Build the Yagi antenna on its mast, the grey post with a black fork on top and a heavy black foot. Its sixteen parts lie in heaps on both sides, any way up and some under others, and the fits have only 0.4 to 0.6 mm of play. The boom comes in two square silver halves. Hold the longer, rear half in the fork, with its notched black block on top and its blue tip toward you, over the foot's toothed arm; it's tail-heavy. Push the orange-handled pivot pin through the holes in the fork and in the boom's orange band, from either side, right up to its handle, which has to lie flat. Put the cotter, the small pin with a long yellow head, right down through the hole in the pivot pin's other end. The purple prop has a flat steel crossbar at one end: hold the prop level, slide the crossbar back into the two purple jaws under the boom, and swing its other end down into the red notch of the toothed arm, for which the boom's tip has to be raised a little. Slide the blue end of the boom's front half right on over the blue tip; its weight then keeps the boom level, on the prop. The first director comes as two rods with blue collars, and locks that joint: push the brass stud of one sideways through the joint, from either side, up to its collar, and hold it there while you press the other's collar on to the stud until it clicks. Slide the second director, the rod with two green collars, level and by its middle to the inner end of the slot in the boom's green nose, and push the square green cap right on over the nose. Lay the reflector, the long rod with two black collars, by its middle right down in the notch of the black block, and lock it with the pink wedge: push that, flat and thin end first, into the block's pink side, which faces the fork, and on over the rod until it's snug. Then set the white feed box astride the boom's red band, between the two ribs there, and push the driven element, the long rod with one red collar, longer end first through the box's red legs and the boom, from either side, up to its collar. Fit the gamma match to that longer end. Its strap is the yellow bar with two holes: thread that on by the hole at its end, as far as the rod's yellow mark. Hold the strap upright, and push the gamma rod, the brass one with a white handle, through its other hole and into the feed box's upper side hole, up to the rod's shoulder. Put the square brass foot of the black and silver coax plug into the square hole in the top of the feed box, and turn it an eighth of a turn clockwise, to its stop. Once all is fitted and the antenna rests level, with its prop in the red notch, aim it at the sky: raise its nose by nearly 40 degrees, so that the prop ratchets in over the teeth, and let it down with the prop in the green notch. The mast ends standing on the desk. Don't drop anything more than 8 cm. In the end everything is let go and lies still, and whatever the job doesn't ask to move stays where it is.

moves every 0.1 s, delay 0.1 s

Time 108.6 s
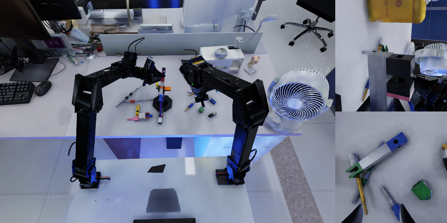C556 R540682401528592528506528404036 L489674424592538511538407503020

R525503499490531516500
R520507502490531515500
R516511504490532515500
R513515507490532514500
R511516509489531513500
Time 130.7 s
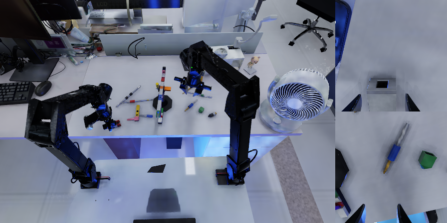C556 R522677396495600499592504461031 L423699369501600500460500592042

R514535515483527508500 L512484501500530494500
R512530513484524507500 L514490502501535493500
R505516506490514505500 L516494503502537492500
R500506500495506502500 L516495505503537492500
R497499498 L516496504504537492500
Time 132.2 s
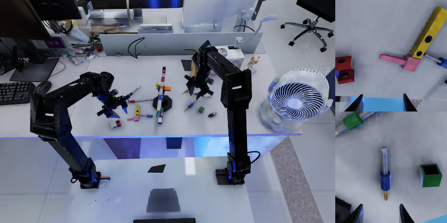C556 R527691403482596481572500431035 L440689376534594497589469533038

L516497505514535490500
L516498508515535490500
L516499508516535489500
L516500508517534489500
L517500507518534489500
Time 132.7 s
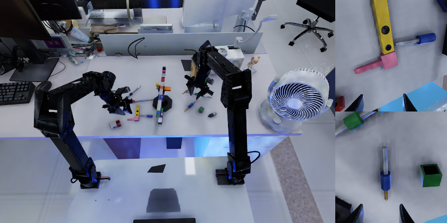C556 R527691403482596481572500431035 L446690378544590495587456478038

L517500508519533488500
L517500508519533488500
L517499508520532488500
L516499507521532488500
L516498507521532487500
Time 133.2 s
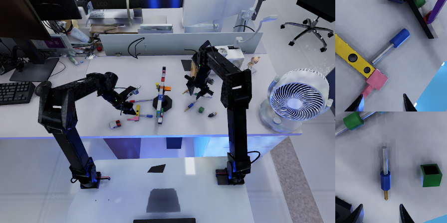C556 R527691403482596481572500431035 L451692381554584495558458430038

L516498507522531487500
L516498507523530487500
L516497507523530487500
L516498505522528488500
L515497505522526488500
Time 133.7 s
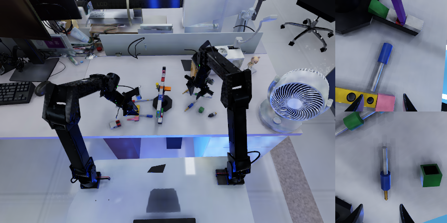C556 R527691403482596481572500431035 L456693383563578493518477404038

L513496505519521489500
L511496504516518490500
L508496503509511492500
L506495502505505494500
L505495501502502496500
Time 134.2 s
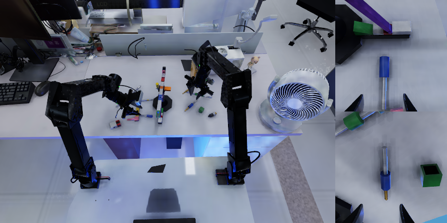C556 R527691403482596481572500431035 L459693385568573492490499400038

L504495501501501497500
L504495501501501497500
L504495501501500497500
L503496500
L502497500
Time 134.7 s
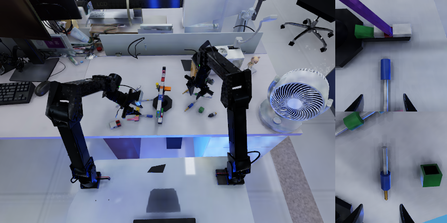C556 R527691403482596481572500431035 L460693385570572493490500401038

L501498500
hold
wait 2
R499513498 L506510500
R497525497500499501500 L512522499
R495530497 L517527499
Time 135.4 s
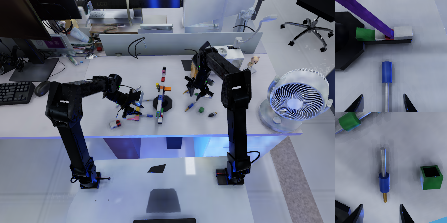C556 R527695401482596479572499431035 L462695385570571493489501401038

R494528499 L518525499
R495523499 L515519501
R496518499 L511516501
R498509500500500500465 L505510502500500501462
R499504500500500500465 L500506502500500501462
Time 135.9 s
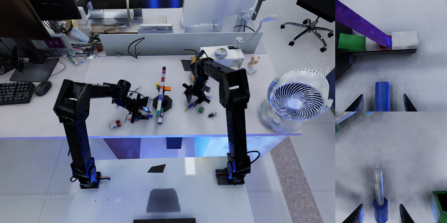C556 R525705400481596480573500432022 L469703384571570492489501401024

R499501500500500500478 L498504502500500501476
R499500500500500500487 L498503501500499501487
R500500500500500500487 L498503501499499501487
R500500501501500501487 L498503501500500502487
R500488501 L498491501
R500475500 L498478500
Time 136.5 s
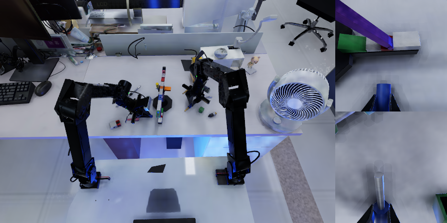C556 R525705400481596480573500432013 L469703384570571492489500401013

R500465500 L499467499
R500462499 L500464499
R501477497 L500479498
R501489497 L500492497
R501497498 L500499497
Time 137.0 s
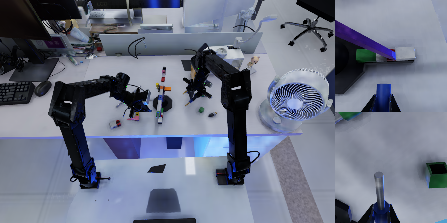C556 R525693400481596480573500431013 L469692385570571493489501401013

R500497500
R500497500
R500497500
R500498500
R500498500
R500498500
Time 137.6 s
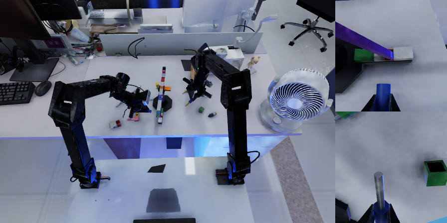C556 R525693400481596480573500431013 L469691384570571493489500401013

hold
hold
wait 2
R494494496498509499490 L500488504501499499490
R487488492496517499490 L500477508503499499490
R480482487494525499490 L500463513506498500490
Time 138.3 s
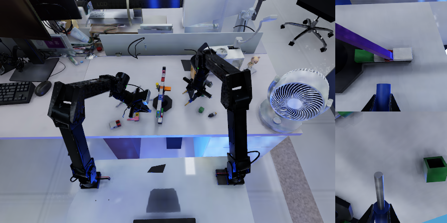C556 R523691399480596481567499425013 L469688385570571494489502401013

R477481484494530499490 L499458515507498500490
R476480483493532498490 L500462512505498500490
R476480484493533498490 L501470509504498500490
R476481484492533499490 L506484504
R477481484492533499490 L512493501
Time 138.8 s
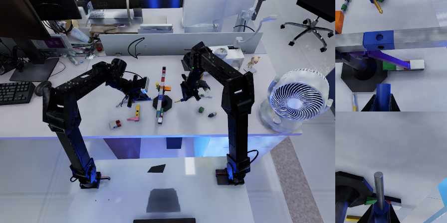C556 R512680391473595483526491404013 L470672390570571502492510401013

R479484486493530499490 L510498500
R481486488494527499490 L505498503
R481492494496517499490 L501499505
R481497499497509500490 L501499505
R488501501498504500490 L501499504
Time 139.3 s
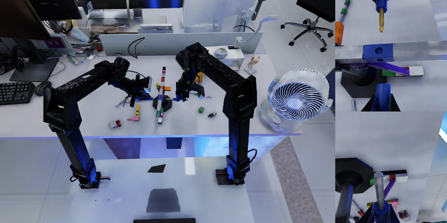C556 R503673386469594487494485401013 L472672389570572501492509401013

R496504501 L500499504
R500504501 L500500503
R500504501 L500500502
R500504501
R500504501
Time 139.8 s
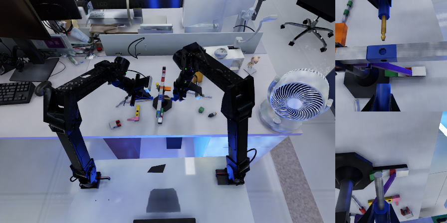C556 R502674386469594486493483402013 L472672390570572502492510401013

R500503500
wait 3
R499501500
R499501500
R497501500
R496501500
R496500500
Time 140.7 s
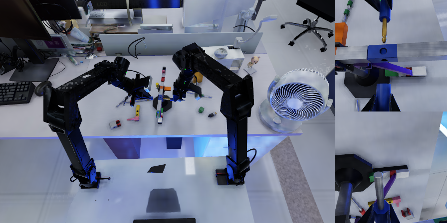C556 R501675386469594485492482402013 L472672390570572502492510401013

R497499501
R497499502
R497499501
R498499501
R498498501
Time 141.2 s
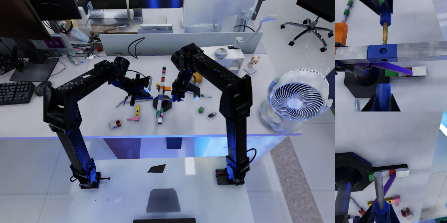C556 R500675386469594486492482402013 L472672390570572502492510401013

R498499501
R498499500
R498499500
R497499501
R497499501
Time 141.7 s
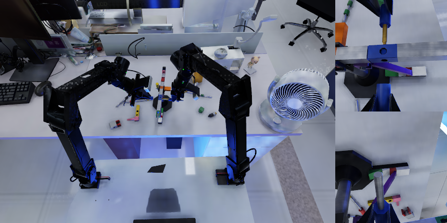C556 R499675386469594486492483402013 L472672390570572502492510401013

R496499501
R496499501
R496499501
R497500501
hold
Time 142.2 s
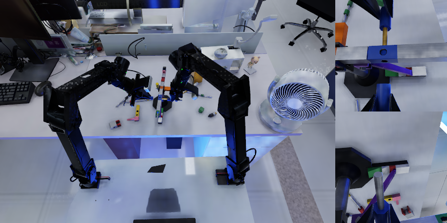C556 R498674386469594486492482402013 L472672390570572502492510401013

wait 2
R497500501
R494500501
R492500501
R492499501
R490500502
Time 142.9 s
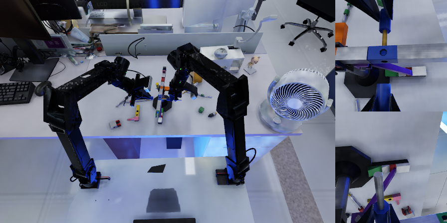C556 R497674387470594486492482402013 L472672390570572502492510401013

R489500502500500500490
R492500501
R494500501
R495500501
R495500501
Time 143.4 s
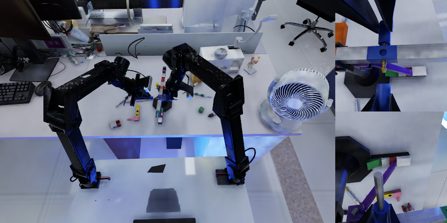C556 R492674387470594485492482402013 L472672390570572502492510401013

R497500500
hold
hold
hold
L502500501500501499490
L503501501500502499490
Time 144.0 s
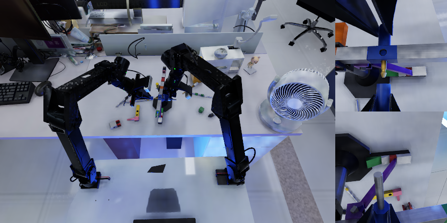C556 R491674387470594486492482402013 L472672391570572502492510401013

L503501500
L502500499
L502498498
L502498498
L502499497
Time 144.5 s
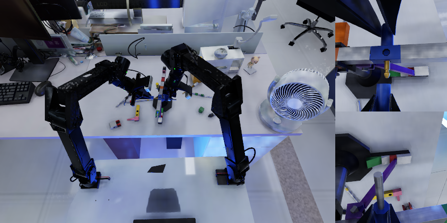C556 R491674387470594486492482402013 L473672391570571502491511401013

L501499497
L501499497
L501500498
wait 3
L501500499
L502500499
L503501499
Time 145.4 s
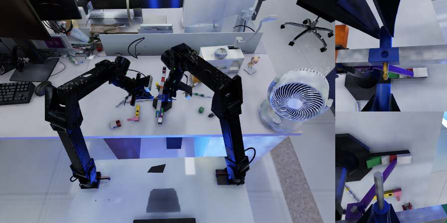C556 R491674387470594486492482402013 L473672391571571501491510401013

L502500499
L501500500
L501499501
L502499502
L502499502
